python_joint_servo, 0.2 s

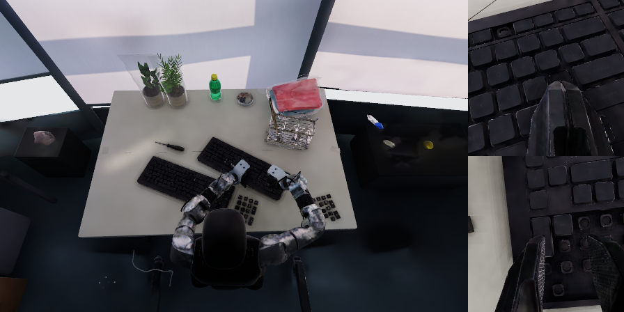R joints -42 -66 39 8 33 40 53, 316 -201 47, 29 44 -85, 81 -58 -2, 30. L joints -59 5 -46 43 -37 31 -6, 390 -93 22, 55 -60 -58, -74 -67 -2, 0. Camera -108 -10 1129, 46 -2 -89, -2 -100 1
right.servo_j([-0.737, -1.144, 0.672, 0.148, 0.578, 0.705, 0.924])
right.gripper.move(0.030)
left.servo_j([-1.030, 0.083, -0.810, 0.747, -0.641, 0.534, -0.100])
left.gripper.move(0.000)

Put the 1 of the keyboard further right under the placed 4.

right.servo_j([-0.819, -1.072, 0.739, 0.227, 0.498, 0.651, 0.987])
left.servo_j([-1.003, 0.091, -0.823, 0.761, -0.649, 0.584, -0.099])
